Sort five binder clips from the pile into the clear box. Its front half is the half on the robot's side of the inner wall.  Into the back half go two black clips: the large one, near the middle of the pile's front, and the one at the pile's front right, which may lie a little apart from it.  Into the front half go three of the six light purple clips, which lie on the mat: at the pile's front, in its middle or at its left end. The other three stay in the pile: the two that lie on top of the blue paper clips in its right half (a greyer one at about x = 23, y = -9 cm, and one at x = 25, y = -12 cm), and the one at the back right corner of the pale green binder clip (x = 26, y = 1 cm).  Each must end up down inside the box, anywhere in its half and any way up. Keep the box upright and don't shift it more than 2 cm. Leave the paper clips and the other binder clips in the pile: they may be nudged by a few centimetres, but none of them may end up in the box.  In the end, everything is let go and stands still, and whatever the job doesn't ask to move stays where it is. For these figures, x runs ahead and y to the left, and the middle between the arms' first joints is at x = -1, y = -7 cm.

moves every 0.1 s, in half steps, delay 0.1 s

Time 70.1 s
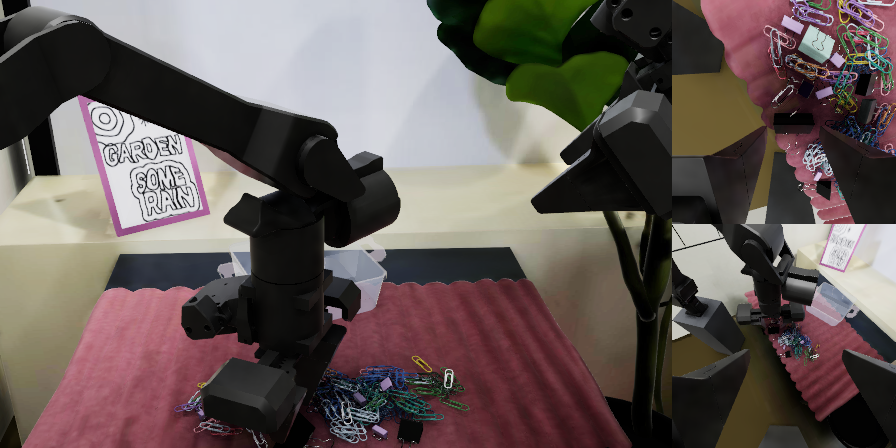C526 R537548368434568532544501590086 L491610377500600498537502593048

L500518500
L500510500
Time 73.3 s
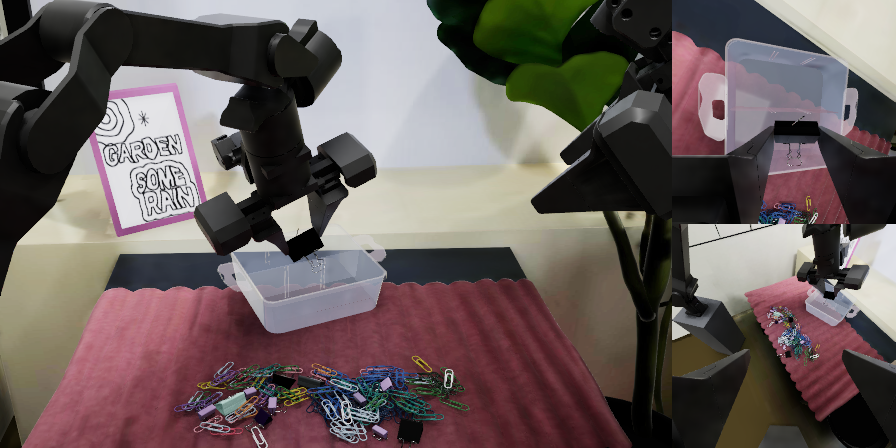C526 R537548368434568532544501590086 L491595436515593534586471541034

L499544578498508502490
L501564538493500503490
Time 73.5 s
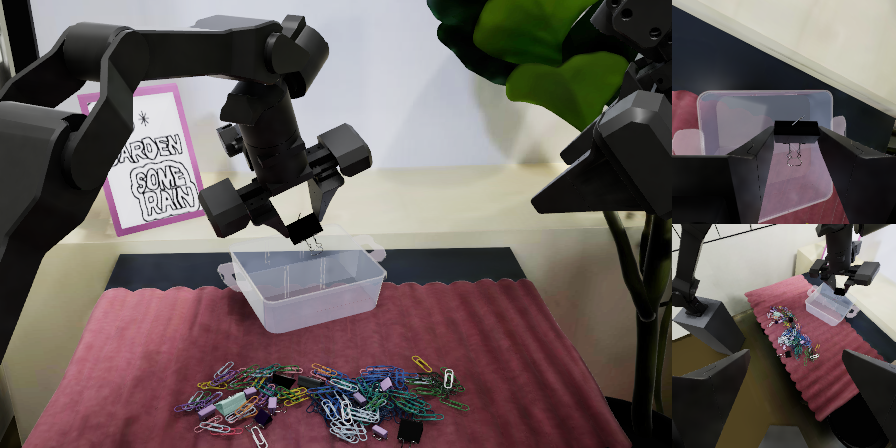C526 R537548368434568532544501590086 L491598446517592535588470536034

L503568516493500503490
L501550504494500503490
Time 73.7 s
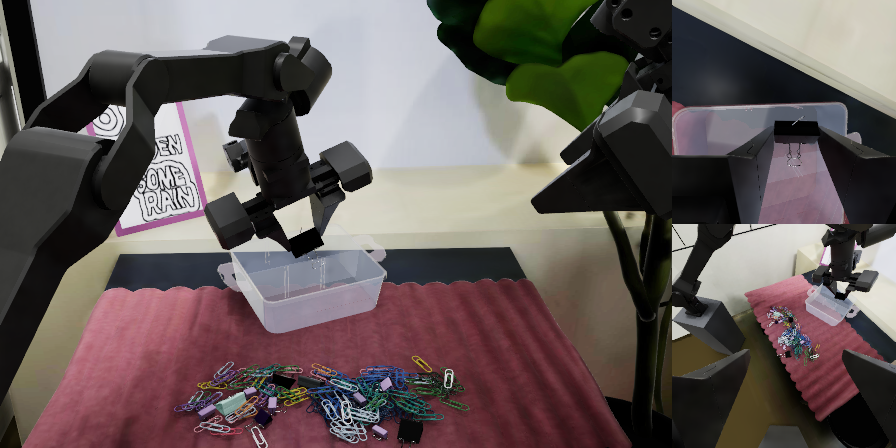C526 R537548368434568532544501590086 L491605449516593532589472537034

L500530502
L500510500498500500514
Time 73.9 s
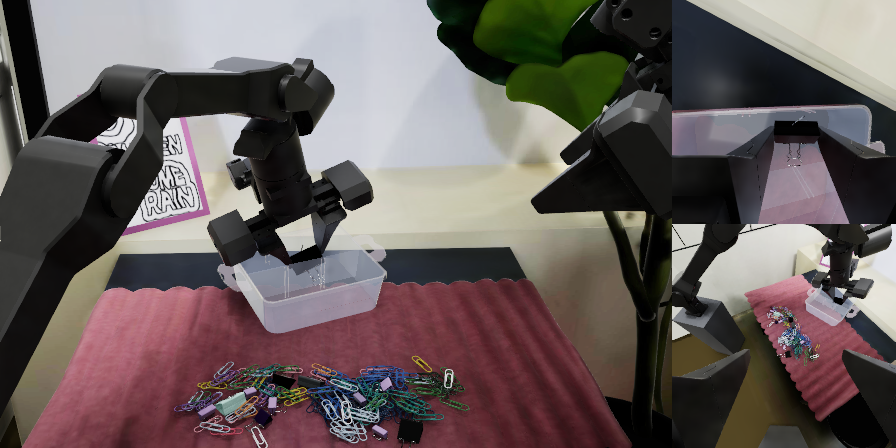C526 R537548368434568532544501590086 L491609449515594531589473538034

L498504502498500500510
L498500500500500500506
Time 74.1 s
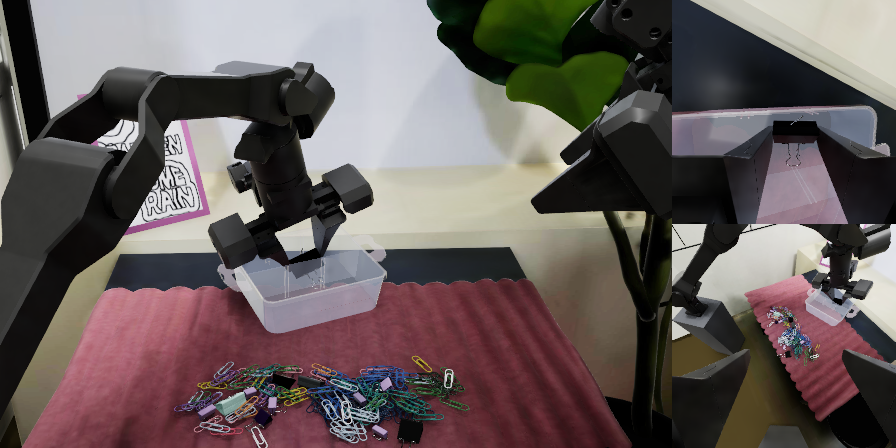C526 R537548368434568532544501590086 L491610449515594530589474538042

L500500500500500500495
hold
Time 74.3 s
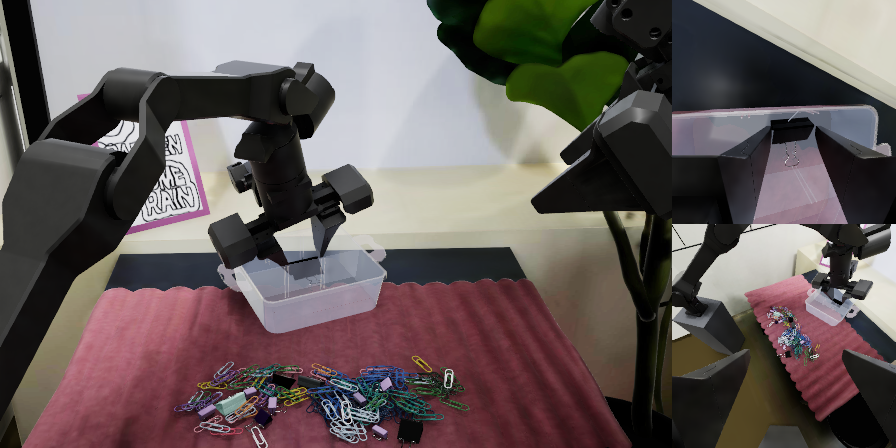C526 R537548368434568532544501590086 L491610449515594530589474538040

hold
hold
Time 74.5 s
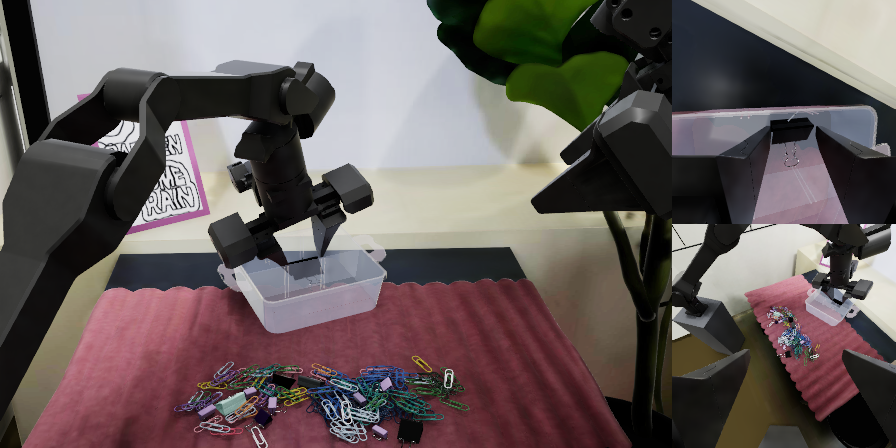C526 R537548368434568532544501590086 L491610449515594530589474538041

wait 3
L500482498502500500500
L500462498506500499500
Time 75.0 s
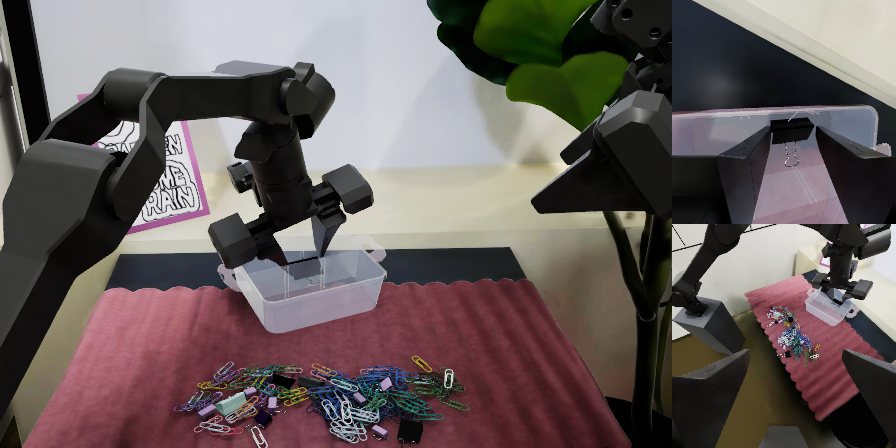C526 R537548368434568532544501590086 L491610449515594530589474538041

L502436487509500496500
L506418476511500496500
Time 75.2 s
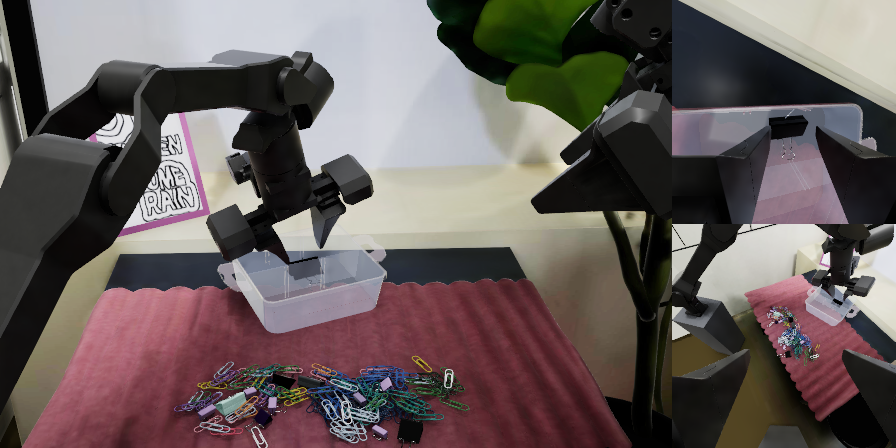C526 R537548368434568532544501590086 L491605449516593532589472537041

L523442439504508499486
L535474406497514505486
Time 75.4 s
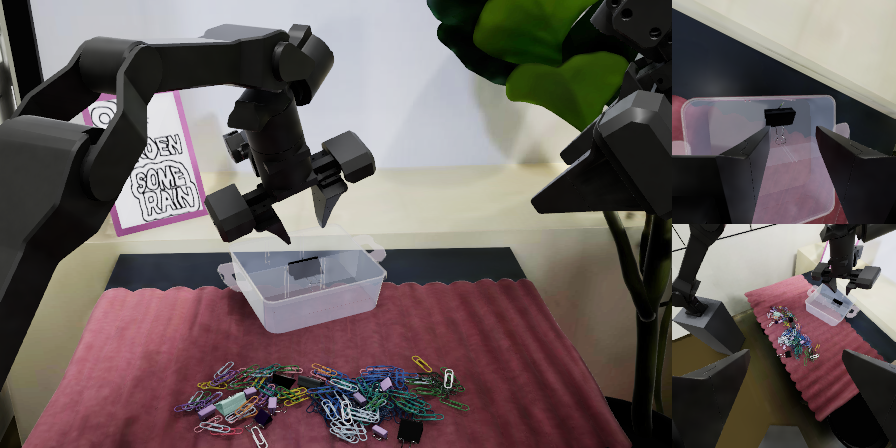C526 R537548368434568532544501590086 L492597445517592535589470535037

L548502379486530513494
L554504369483540518507
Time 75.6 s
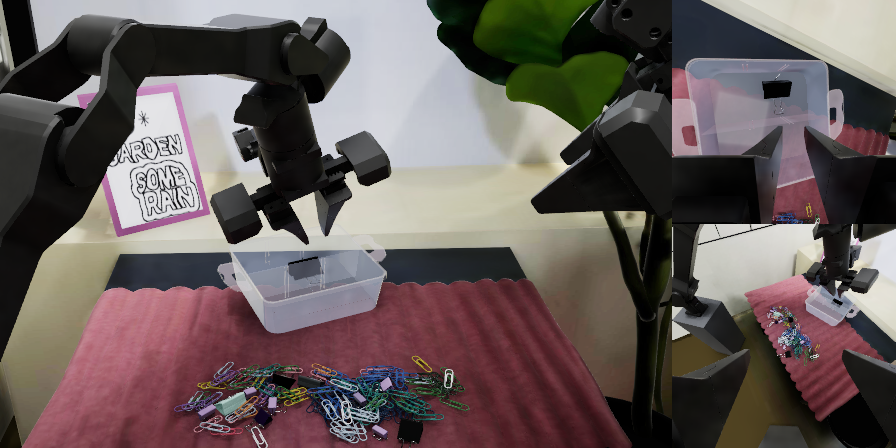C526 R537548368434568532544501590086 L498596432517594530592474528028

L554500367480550522500
L553502365478554525500
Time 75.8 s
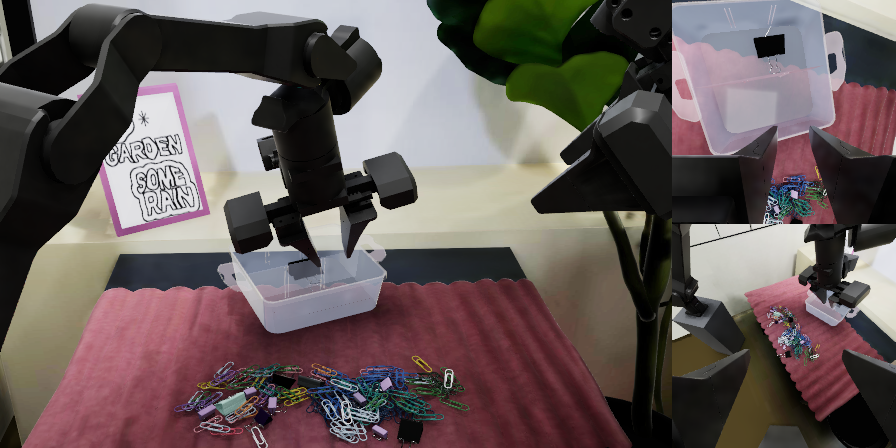C526 R537548368434568532544501590086 L502595422515596523597481517028

L551510366478554523500
L552520370478554523500
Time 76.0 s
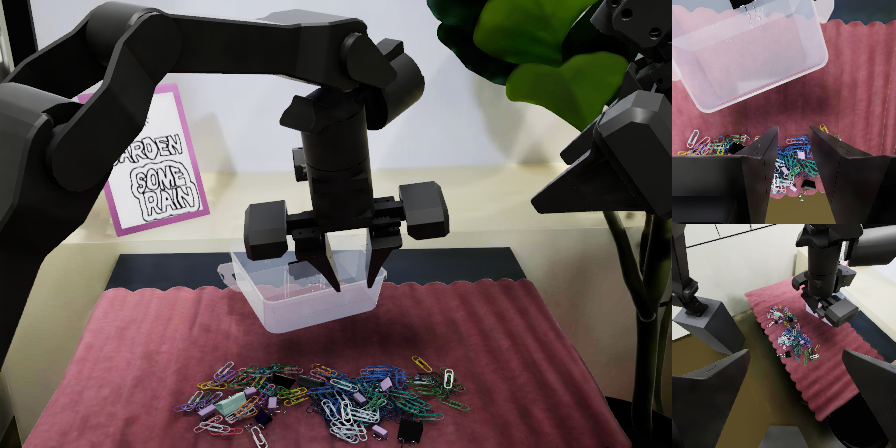C526 R537548368434568532544501590086 L507596408510599513599490499027

L550542378481546520500
L543558388483538518500
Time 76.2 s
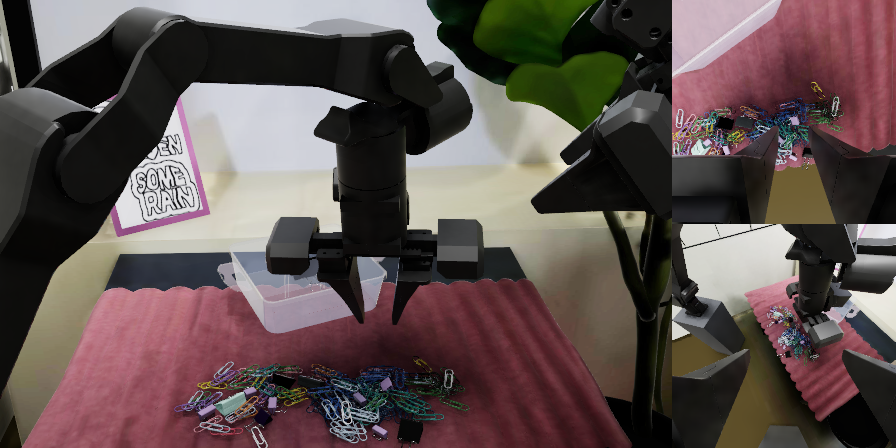C526 R537548368434568532544501590086 L512598395505600504598496481027

L531554421490524510500
L520540447495510505500
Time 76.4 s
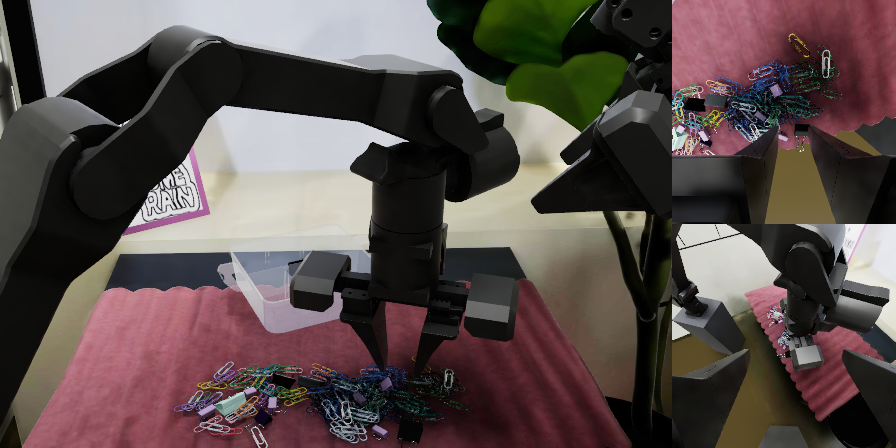C526 R537548368434568532544501590086 L516604385500600499595500470027

L510518476
L505506493
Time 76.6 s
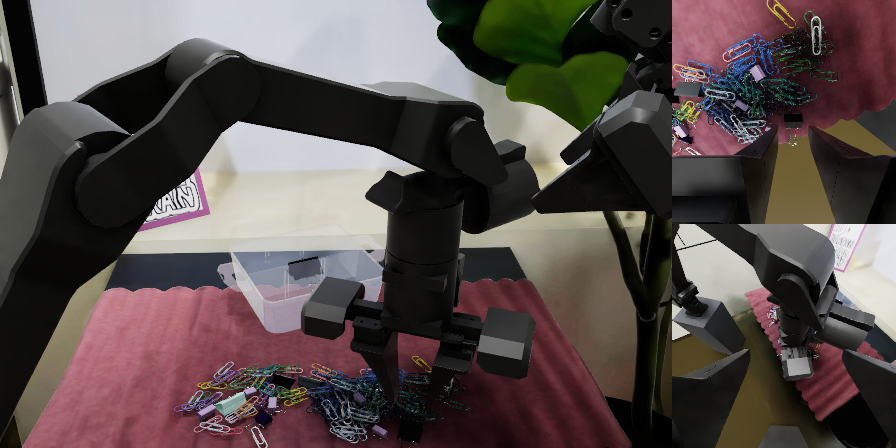C526 R537548368434568532544501590086 L518607380498600497594501467027

hold
hold
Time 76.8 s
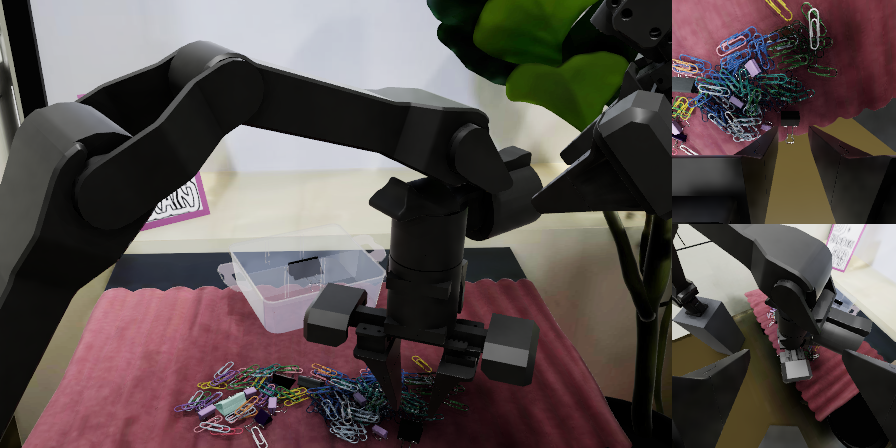C526 R537548368434568532544501590086 L518607380498600497595501468027

hold
hold
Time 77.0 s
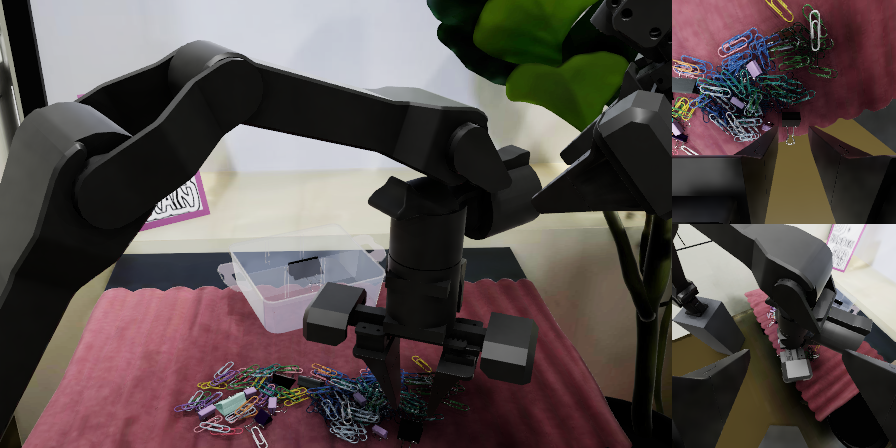C526 R537548368434568532544501590086 L518607380498600497595501468027

L500514502500502500500
L501528504502504500500
L501532504
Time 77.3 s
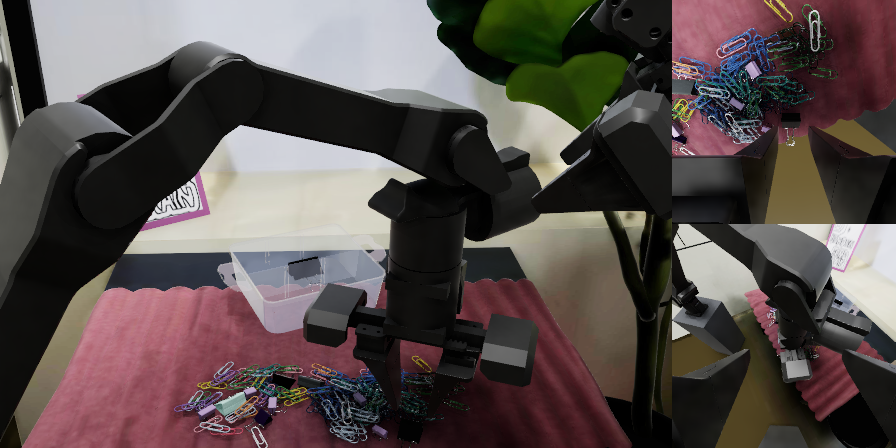C526 R537548368434568532544501590086 L518609380499600498594501467027

L500528500
L500516498
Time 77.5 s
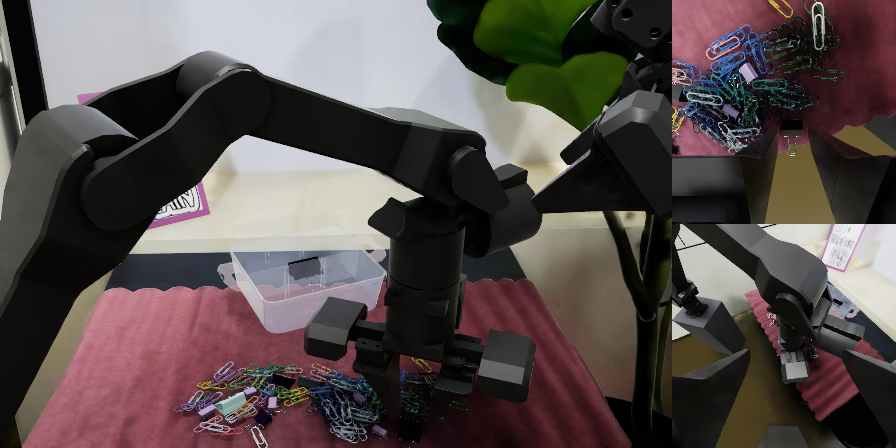C526 R537548368434568532544501590086 L518612380498600498594501466027

L500510500
L500506500500500500482
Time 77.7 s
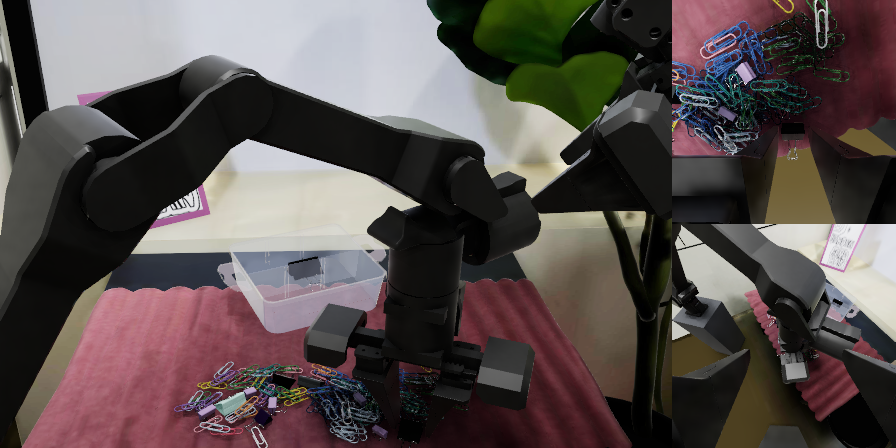C526 R537548368434568532544501590086 L518613380498600498594501466027

L500504500500500500482
L500502498500500500491
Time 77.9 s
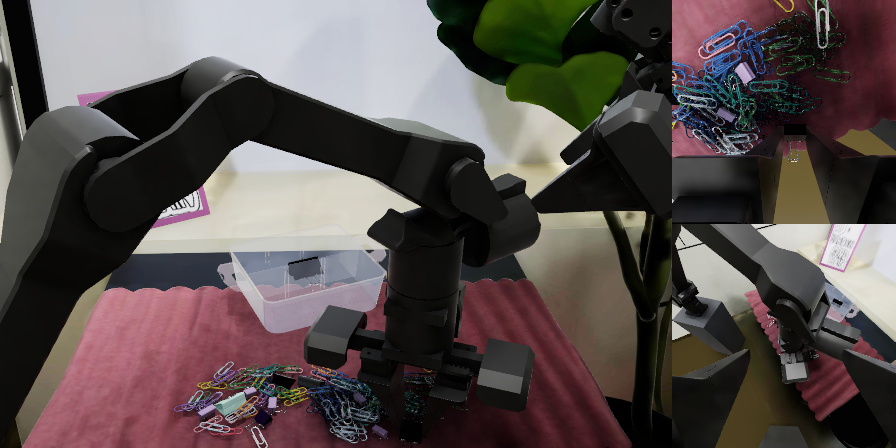C526 R537548368434568532544501590086 L518614380498600498594501466017

L498500500500500500493
L500500500500500500493
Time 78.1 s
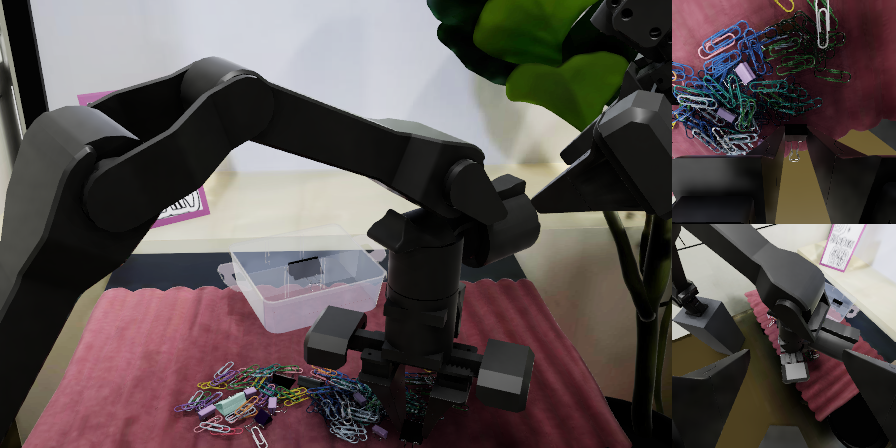C526 R537548368434568532544501590086 L518614380499600498594501466016

L500500500500500500494
L500490500
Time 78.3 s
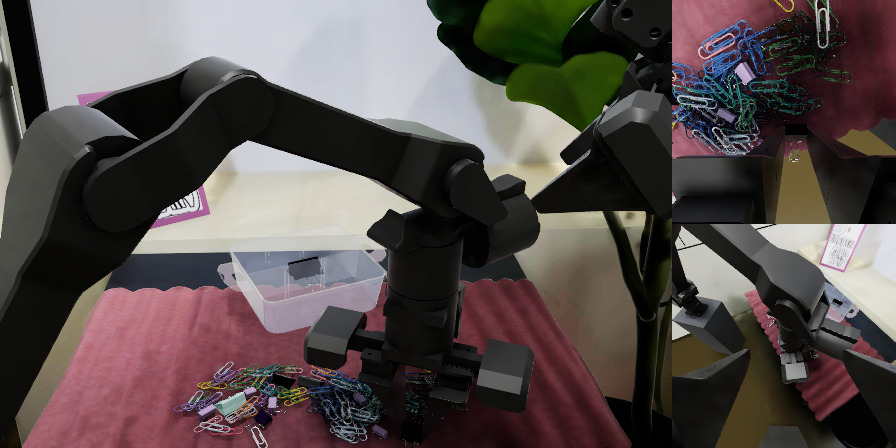C526 R537548368434568532544501590086 L518614380499600498594501466016

L500478500
L498452502
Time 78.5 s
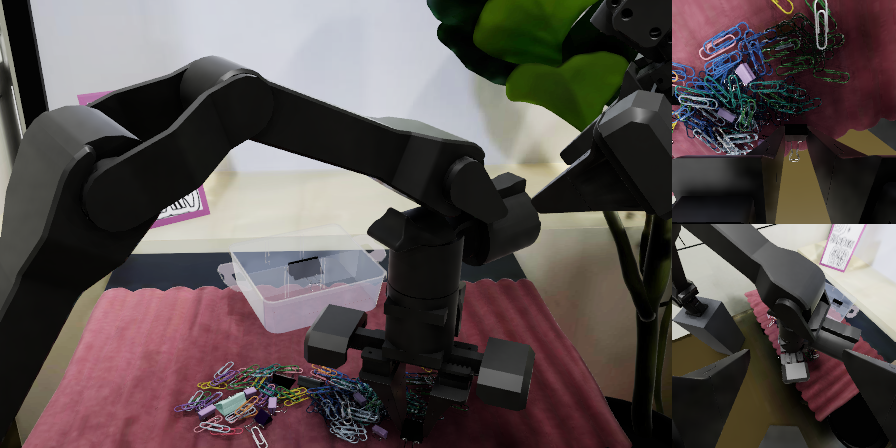C526 R537548368434568532544501590086 L518613380499600498594501466016

L497430505
L494438513
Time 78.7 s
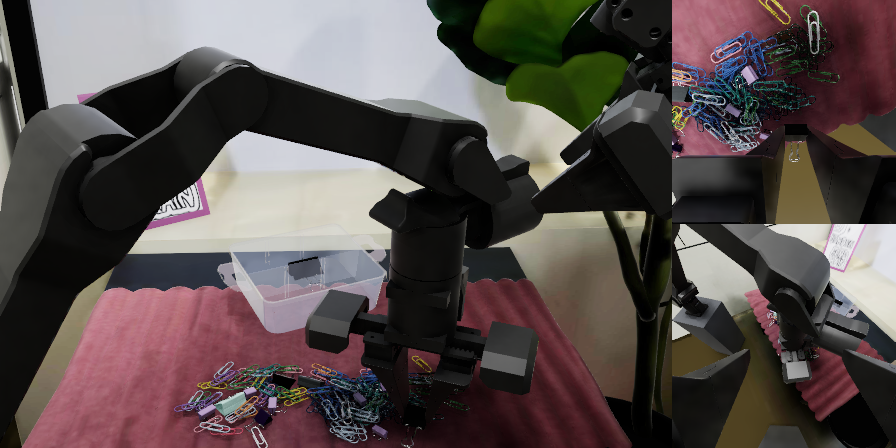C526 R537548368434568532544501590086 L519608381499600498594501466016

L491458518
L494480513
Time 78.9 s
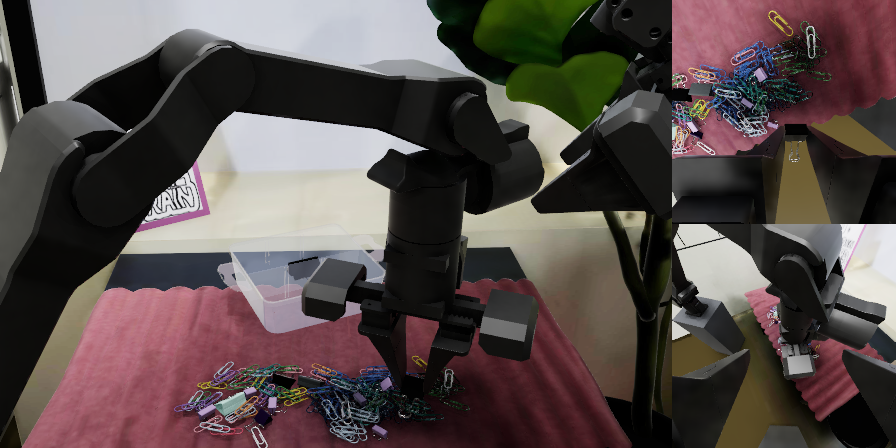C526 R537548368434568532544501590086 L518602382499600498594501466016

L499496504
hold
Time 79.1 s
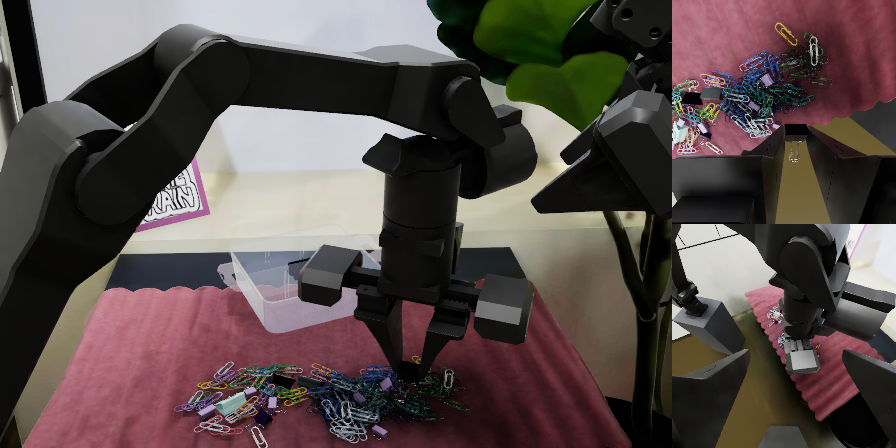C526 R537548368434568532544501590086 L517600383499600498594501466016

hold
hold
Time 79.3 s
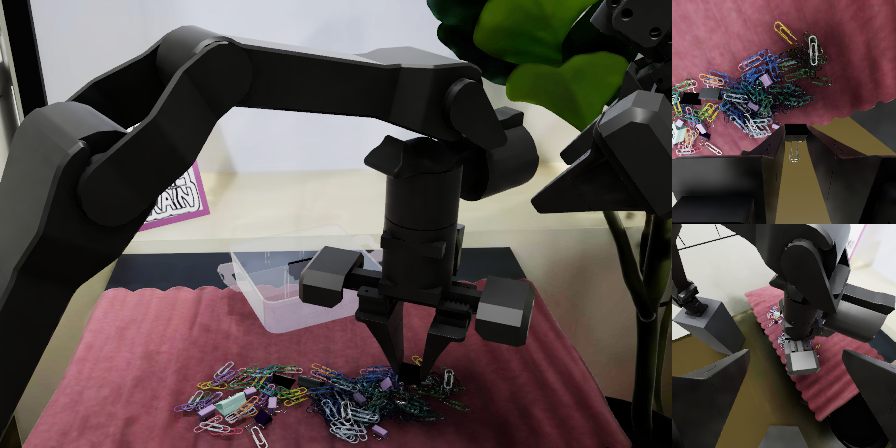C526 R537548368434568532544501590086 L517600383498600498594501466016

hold
L491494516500496498490
L482488532502492498490
L462482565507478493490
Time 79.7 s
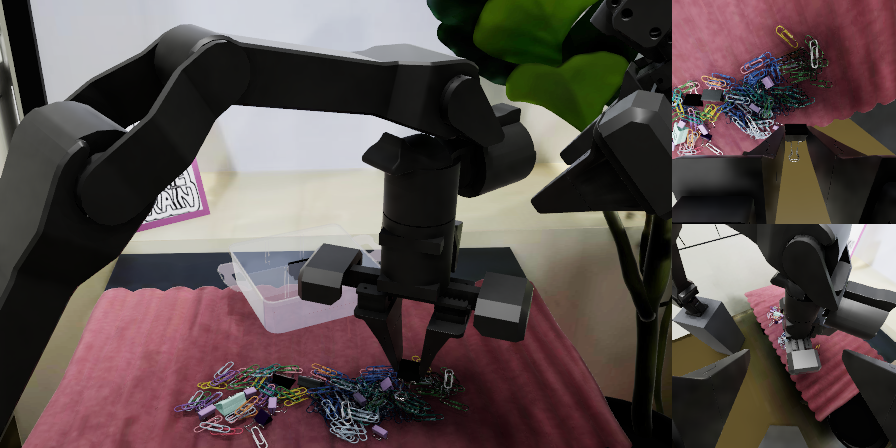C526 R537548368434568532544501590086 L516600385499600498594500467016

L450476587510468490490
L437476606514456487490
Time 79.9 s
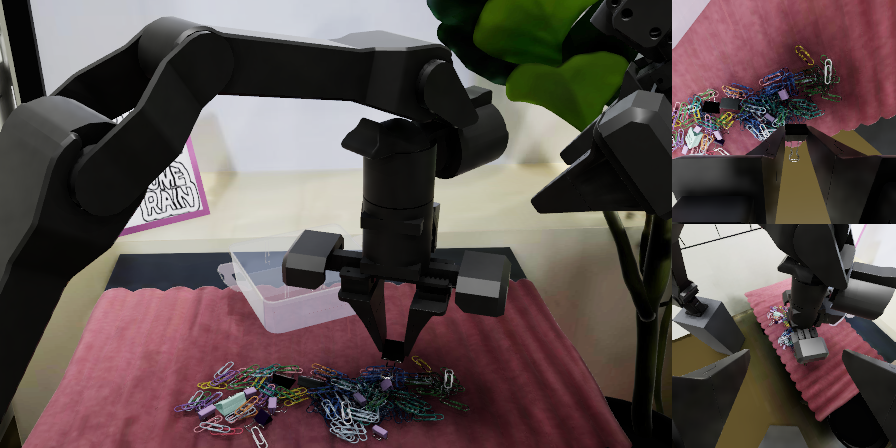C526 R537548368434568532544501590086 L513598392502600501597498475016

L434478611517448484490
L434488613519444482490
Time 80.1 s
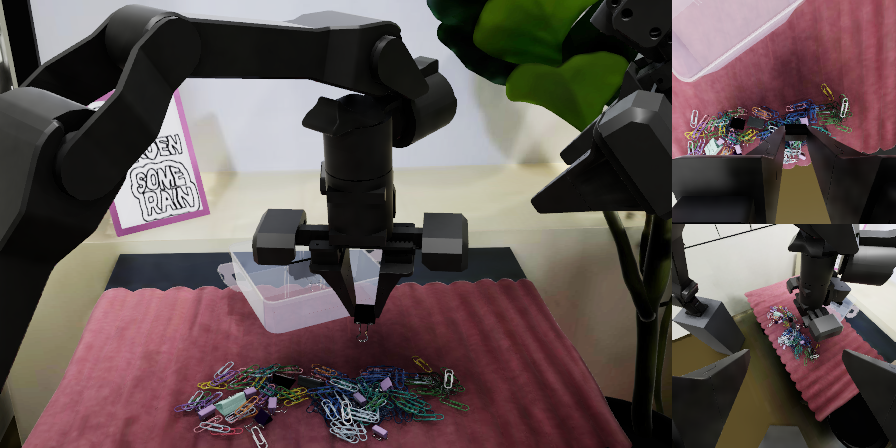C526 R537548368434568532544501590086 L506596403506600507599495490016

L435492615519444482490
L434498613515448485490
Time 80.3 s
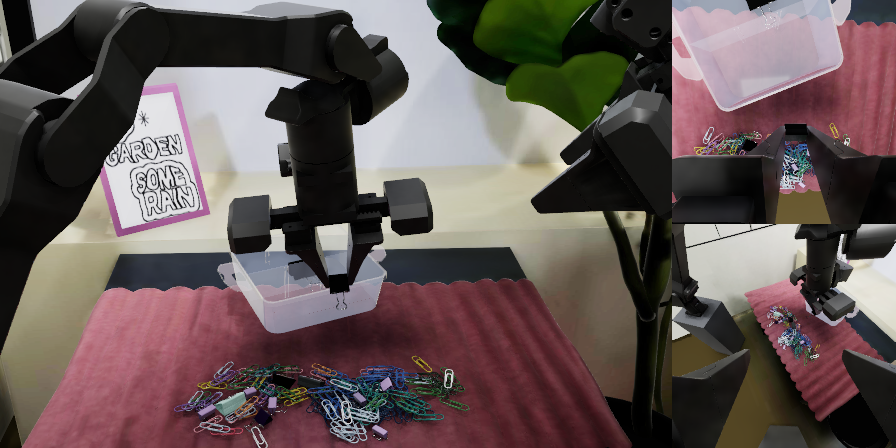C526 R537548368434568532544501590086 L500595414510598515599489510016

L434498613513452485490
L437504606510466490490
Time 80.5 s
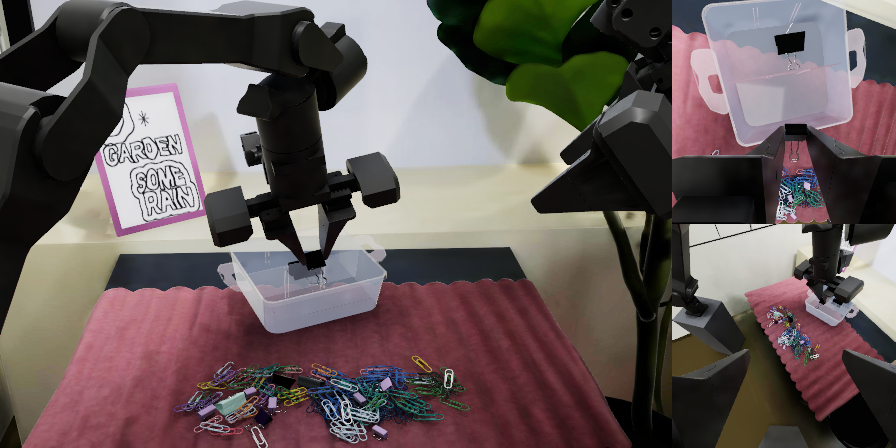C526 R537548368434568532544501590086 L493595426511597522595483526016

L442506599507478493490
L462536566498490498490
